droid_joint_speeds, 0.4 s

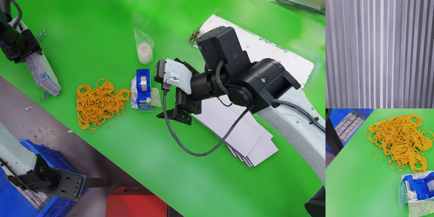R joints 51 128 133 -57 -35 -35, 269 91 249, -13 76 -63, 99 17 -1, 98. L joints 26 116 95 -57 -2 -21, 387 593 85, 16 11 -98, 72 -69 4, 47. Camera 69 47 734, 33 8 -94, 23 -97 0

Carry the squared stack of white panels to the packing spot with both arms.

[0.00, 0.00, 0.00, 0.00, 0.00, 0.00, 0.00, 0.00, 0.01, 0.02, -0.02, 0.00, -0.01, 0.99]
